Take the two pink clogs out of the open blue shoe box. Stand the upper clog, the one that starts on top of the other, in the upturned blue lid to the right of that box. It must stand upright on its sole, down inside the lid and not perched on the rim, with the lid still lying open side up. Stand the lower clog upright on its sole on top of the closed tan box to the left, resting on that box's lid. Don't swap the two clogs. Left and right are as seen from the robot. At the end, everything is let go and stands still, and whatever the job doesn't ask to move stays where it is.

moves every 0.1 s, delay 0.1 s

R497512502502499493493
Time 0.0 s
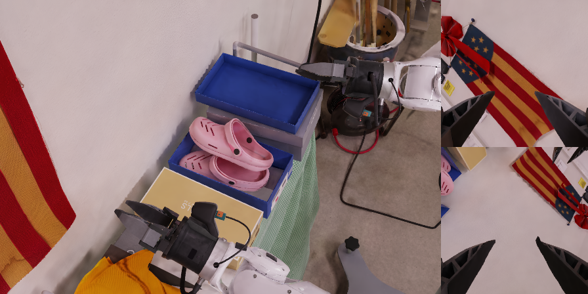C553 R538703456401497515493422438084e664700492 L455702372413473542509575566084e577711302

R493524505504497487493
R492528508505497485489
R492530510505497483492
R491531509505497483489
R491530509505497483492
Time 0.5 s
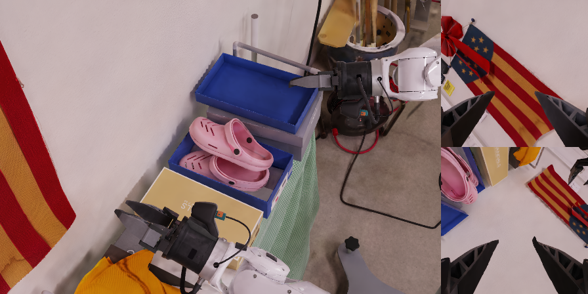C553 R534716458403521509479431431069e664700492 L455702372413473542509575566084e577711302

R491532508505497483490
R491531509505497483493
R491532508505497483491
R490533509506497483493
R491534508506497483492
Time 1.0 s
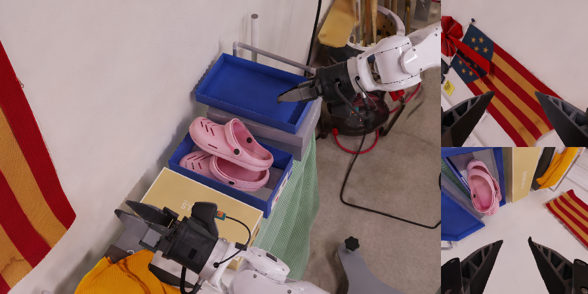C553 R530732462413549506464447423053e658698489 L455702372413473542509575566084e577711302

R491534509505497483495
R491532508504497484495
R492527507504498487500
R494521505503498490500
R496514503502499493500
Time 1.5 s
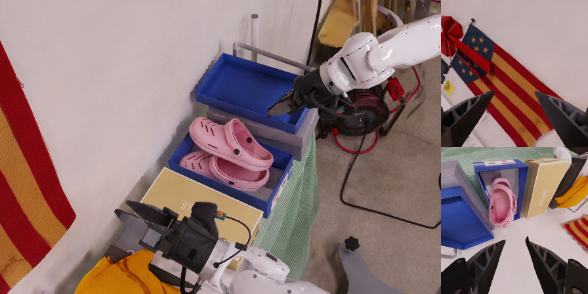C553 R526748465431572507457466417045e647697484 L455702372413473542509575566084e577711302

R497512504502500495500
R497512502502499495500
R498513502501499494500
R498510502501499495500
R498509503501500496500
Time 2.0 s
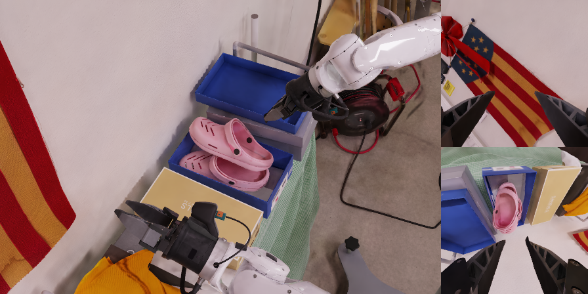C553 R524753466437577508455472415045e642697481 L455702372413473542509575566084e577711302

R498509502501500496500
R499509502501499496500
R499508502501499497500
R499506502
R500504500
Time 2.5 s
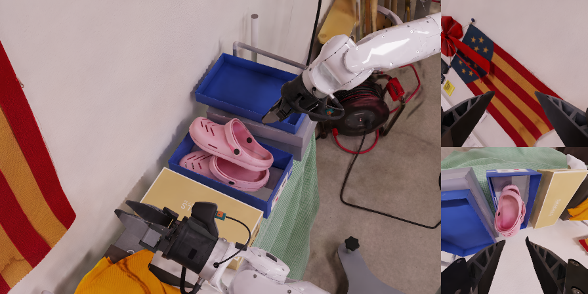C553 R524756467440580508455475414045e639698480 L455702372413473542509575566084e577711302

R500502500
hold
R501502500
R501502500
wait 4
R496511499496502502500
R491522497491503504500
R489531495488503504500
R488532496487504505500
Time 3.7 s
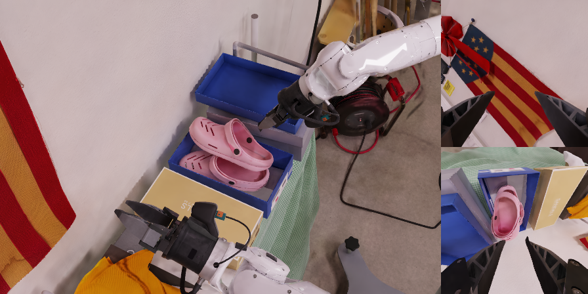C553 R521763466438579503453467418045e638702481 L455702372413473542509575566084e577711302

R491524497490503504500
R489523497492503504500
R483525496492503505500
R488521498495502502500
R487517499
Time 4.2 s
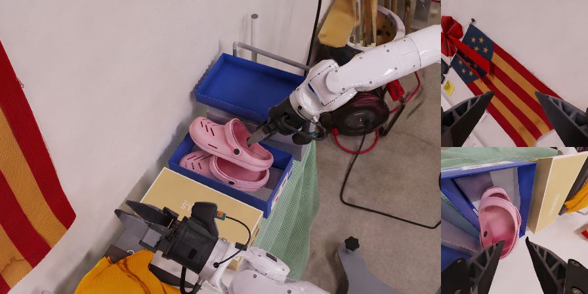C553 R515778464433574494452450428045e633712483 L455702372413473542509575566084e577711302

R481517498499501501500
R482519497
R484515498
R488509500
R492507500
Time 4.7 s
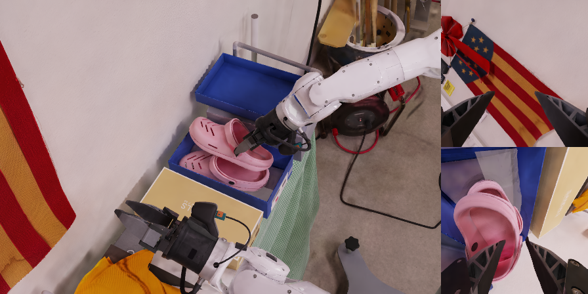C553 R508785463432573494452449429045e627717480 L455702372413473542509575566084e577711302

R495503500500500501460
R498500500500499501460
R499499500500500501471
R499499502500501500489
R499499501500500500489
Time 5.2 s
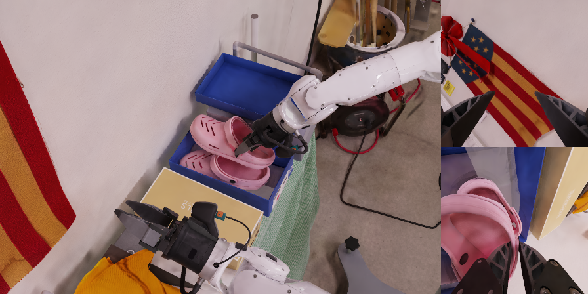C553 R506787463432573493452449428013e625719479 L455702372413473542509575566084e577711302

R499499502500500500489
R499492501
R499485500
R500472501502500500490
R500463502503500499490
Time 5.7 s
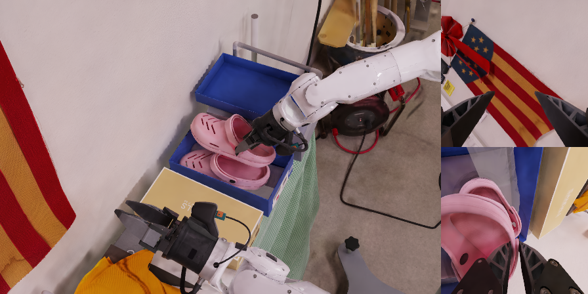C553 R506784463433574494451450428013e626717479 L455702372413473542509575566084e577711302

R500455502506500498490
R500451503508500497490
R499452501508499497490
R499456502507499498490
R499474501504500499490
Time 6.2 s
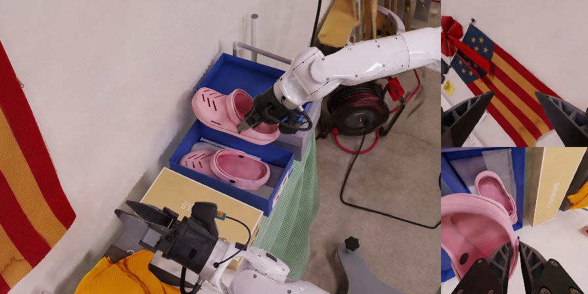C553 R508764466438578503449462423013e626708475 L455702372413473542509575566084e577711302

R498489499
R499498498
R499499499
hold
hold
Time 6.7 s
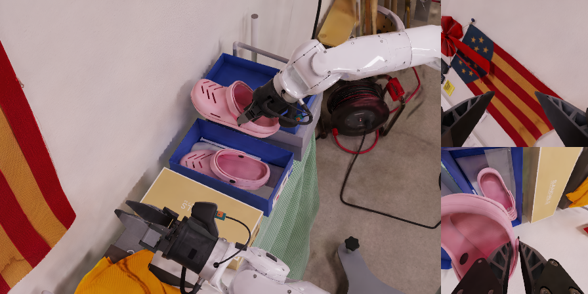C553 R507759466438578505448464422013e626705473 L455702372413473542509575566084e577710302

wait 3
R506500510502500498490 L506508509502499495495
R513501522504500496490 L513516518503497490495
R517500532506500495490 L519518526503498489491
R518501535507500495490 L519517528504499489493
R516501531506500496490 L517516526504499489500
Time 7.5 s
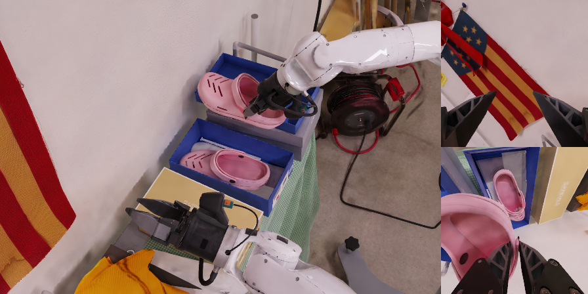C553 R512760474443582509447472420013e628704475 L459709378408484537516570570076e577709303

R517501531506501495490 L517516525503498490493
R518501533506501495490 L517518525503498489493
R518501534506500495490 L517520526503499489500
R511501522504500497490 L511511517501500494500
R508508518503501498490 L512513518501499493493
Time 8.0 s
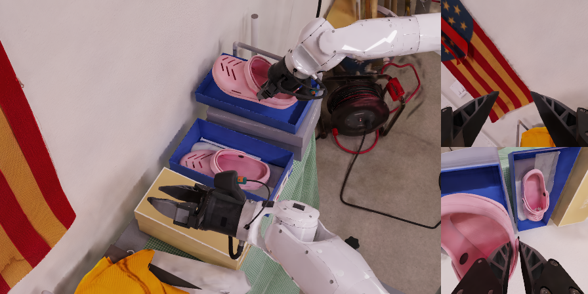C553 R521761489450585517446485417013e632703478 L467717389405499532525561575068e576706307

R511515521504500497490 L515519522503497489493
R513518522504500496490 L518519527503499489500
R508522513502500497490 L517519526503498489493
R503525505 L517520526503497488493
R502525502 L517519526502499489500
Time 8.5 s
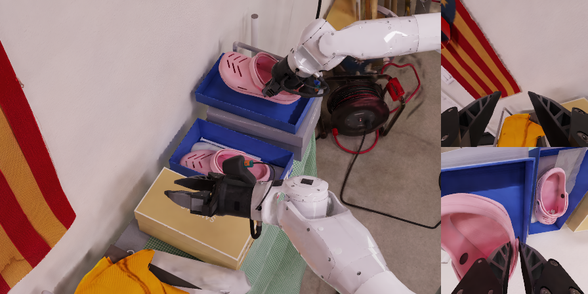C553 R525768497454586521445491417013e634705481 L474727398405517527532551580057e574704313

R502520502 L517519525503499489493
R501517501 L517520525504497488493
R501515501 L516518525503498490500
R501512501 L515518524503498490494
R501509502 L516521524503497488494
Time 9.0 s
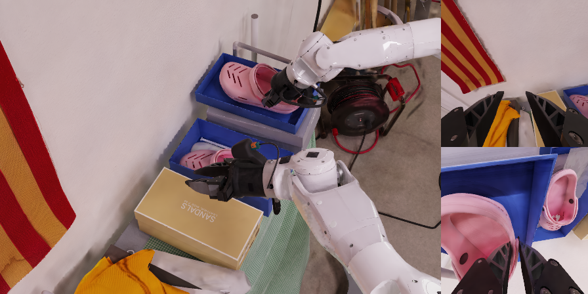C553 R525777497454586521445491417013e633708482 L482737410409535525538538584048e571702323

R501507502 L516518524503498489500
R501505501501501500532 L516517524503498490495
R501502501501500500532 L516520524503497489495
R501502501500500500524 L516519525503497489500
R504496499500500500505 L515519525504497489500
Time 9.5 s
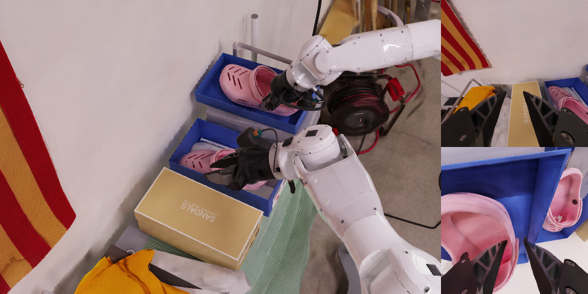C553 R525779497454586522445492417043e634708482 L492749423418554522539524589040e568701335

R507490498 L516520526504497489500
R507486497 L516520524503498489500
R510482497 L517520525503498489494
R513477495 L517520525504497489494
R514474496 L517521526504497489500
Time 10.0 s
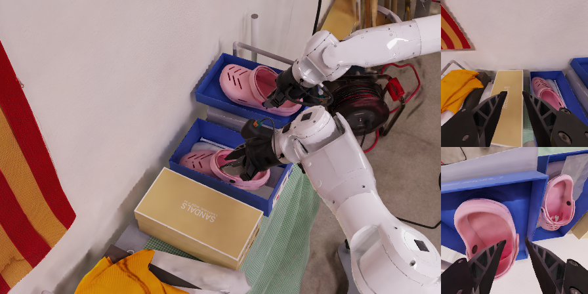C553 R529773496454586522445492417043e637705483 L500758434429567522538511592036e566703345

R514474500500500500514 L517521525503497489500
R516473505500500500514 L517522525503497489500
R516472508500500500507 L517522526504497488500
R510483505 L510513516502498493500e493519511
R509484507500500500515 L510513515502498494500e492522511
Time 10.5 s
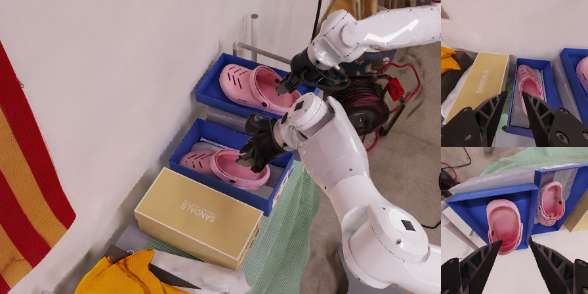C553 R536760497454586522445492417056e645699485 L509768446442578523534498594035e565708356

R513481508500500500515 L515518520504498490500
R513478511501500501508 L515519520503498490500
R511484508 L511514517502498493500
R509487506500500500513 L509511513501498495500e496520511
R508488505500501500513 L507509510501499495500e495522508
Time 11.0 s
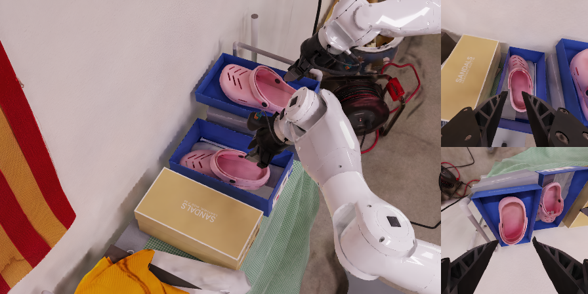C553 R541751501454586522445492417074e651697486 L514775454451584524530490595035e563715362

R506490505500500500507 L508509510502500495500
R505493504 L505506507502499497500
R505494504 L505505506501499497500
R504493504 L504505505e498513505
R504494504 L503505505501500498500e498514505
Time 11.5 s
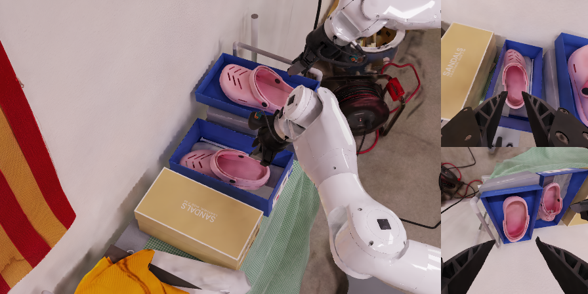C553 R544747503454586522445492417083e653696486 L517778458456586525528487595035e562721365

R504494504 L506507507502500496500
R504495503 L503504504
R503497502 L502502503
R502499501 L501501501
R501501501
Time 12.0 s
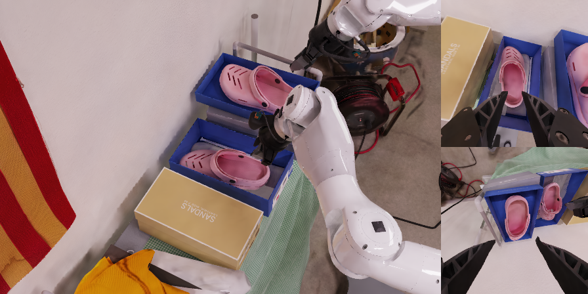C553 R545744504454586522445492417083e655695486 L518779459458587526527485595035e562725366

hold
Re500496497
L498511507504498497500
L495520513509496495500
L492528515511494493500
L491530516512494492500
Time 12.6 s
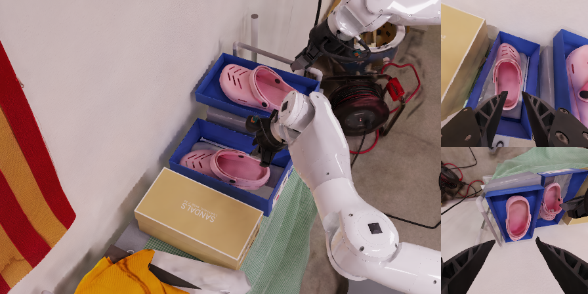C553 R546745504454586522445492417083e655694486 L517784464462586533523475594035e561728367

L493521509508496495500e498526500
L493522509506497496500e500526503
L493527516508497495500
L494523510504497497500
L495520508
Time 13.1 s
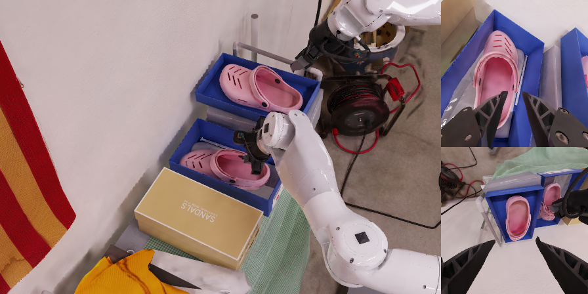C553 R546745504454586522445492417083e655694486 L513797470467584543514459590035e561739369

L491520511
L492523510
L494520508
L495514506
L496510504
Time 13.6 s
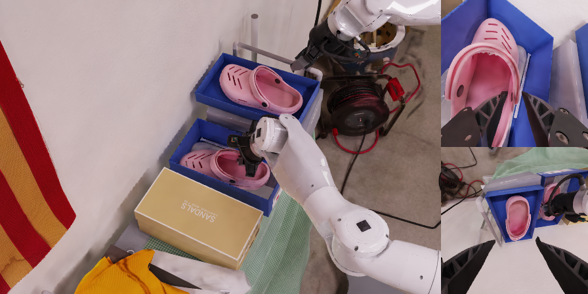C553 R545745504454586522445492417083e655694486 L510806476467584544513458590035e565744376

L498505501500500500465
L500502500500500500465
L500501500500500500480
L500501500500500500482
L500501500500500500482
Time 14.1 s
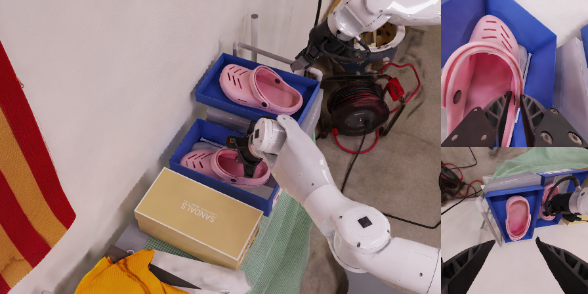C553 R545745504454586522445492417083e655694486 L509807476467584544513458590018e566744379

L500501500500500500482
L501493500
L501484500
L502468501499500501490
L503457502498501501485
L504448503494501503488
L502443501491500505488
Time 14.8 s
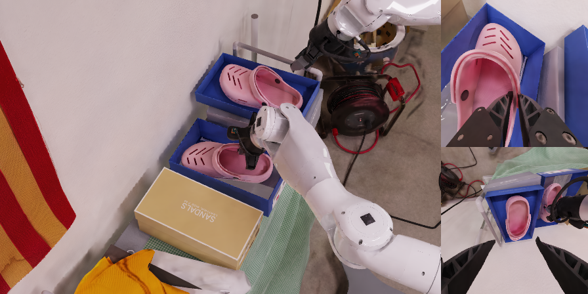C553 R545745504454586522445492417083e655694486 L510796475467586540513463592012e566739379

L503444502490501505489
L501448500490500505490
L500468501495499504490
L500486503
L499497500e502502503
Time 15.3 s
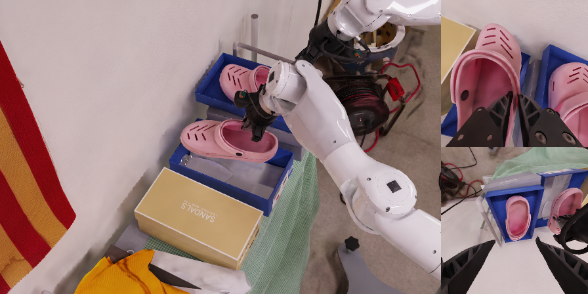C553 R545745504454586522445492417083e655694486 L512776475462588527516477596012e574728390

L499497499
L502499501
hold
L498498500
L499498500
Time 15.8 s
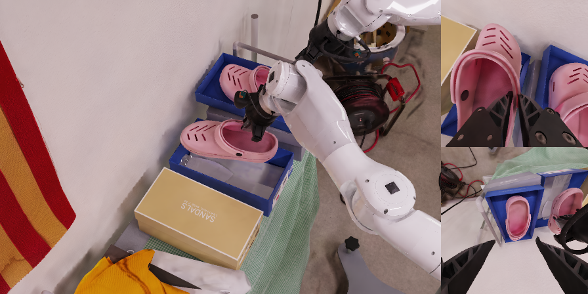C553 R545745504454586522445492417083e655694486 L511776475461588527515477596012e574728390

hold
hold
hold
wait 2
L496499489500501500490
L492498478500503501490
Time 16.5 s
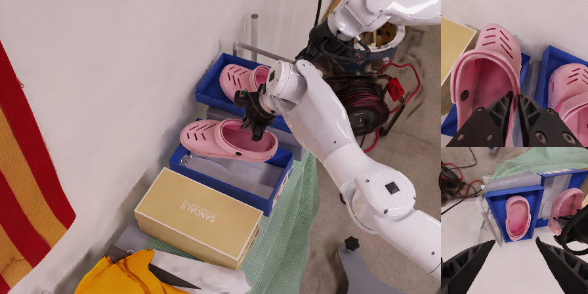C553 R545745504454586522445492417083e655694486 L511775475461588527516477596012e573728388

L489498468500504502490
L489498465500504502490
L491498470500503502490
L490498470500503502490
L491497469500504502490
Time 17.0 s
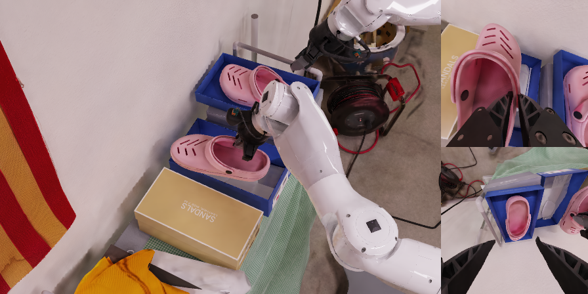C553 R545745504454586522445492417083e655694486 L506774458460587530523478595012e562729367

L489497466500504502490
L489497466500504503490
L489497465500504503490
L490498467500504502490
L489501467500503502490
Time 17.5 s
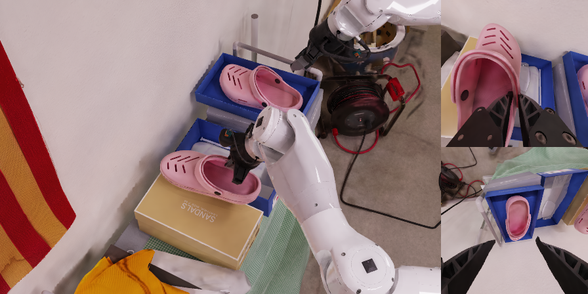C553 R545745504454586522445492417083e655694486 L501773443459585532530479593012e558729351

L490504466500503502490
L493504474499503501490
L495513482
L497522486500502501490
L498527488
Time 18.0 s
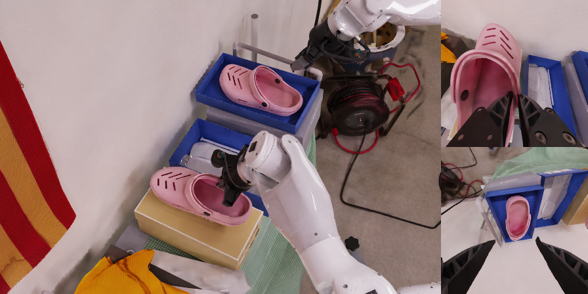C553 R545745504454586522445492417083e655694486 L496775430457584534535480592012e557731339

L500525494e500504493
L502518499e500501498
L502512499
L501505500500501500521
L502504501500501499521
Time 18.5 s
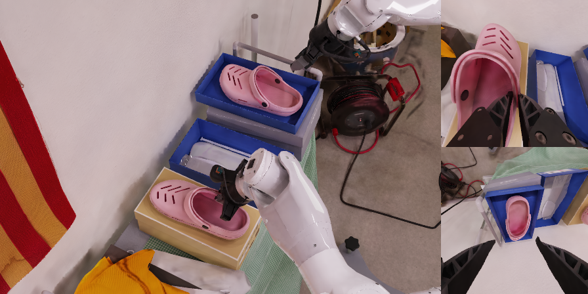C553 R545745504454586522445492417083e655694486 L496783428457583535535480591014e557733335

L501503500500500499516
L501503500
L501503500
L501503500
L501502500
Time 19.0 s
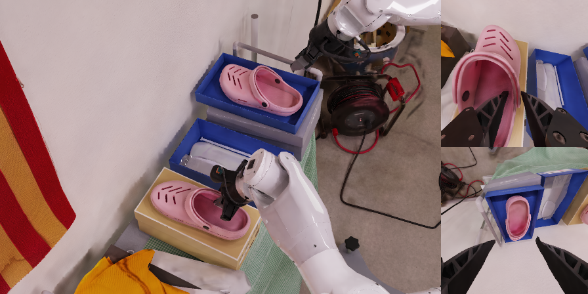C553 R545745504454586522445492417083e655694486 L496784428458584535536480591031e557733335

L505493496
L509484493
L513469490
L517461488
L519454489501501502527
